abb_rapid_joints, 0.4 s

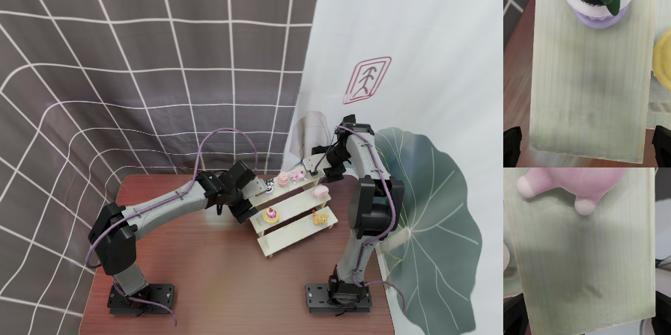R joints -4 112 96 -70 -20 -115, 392 -279 156, 10 33 -94, 92 33 21, 81. L joints -51 102 81 -45 -2 11, 271 -17 163, 28 -30 -91, -87 -49 -11, 90. Camera -122 -48 994, 53 1 -85, 0 -100 -1
T_ROB_R: MoveAbsJ [-4.2,112.3,96.2,-69.6,-19.7,-114.8], vmax, fine, tool0;
T_ROB_R: g_MoveTo 81.0;
T_ROB_L: MoveAbsJ [-51.1,101.7,81.3,-45.3,-1.7,11.2], vmax, fine, tool0;
T_ROB_L: g_MoveTo 89.6;

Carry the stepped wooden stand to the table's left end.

T_ROB_R: MoveAbsJ [-4.2,112.4,96.3,-69.4,-19.8,-114.8], vmax, fine, tool0;
T_ROB_R: g_MoveTo 26.1;
T_ROB_L: MoveAbsJ [-51.1,101.7,81.3,-45.3,-1.8,11.2], vmax, fine, tool0;
T_ROB_L: g_MoveTo 25.4;
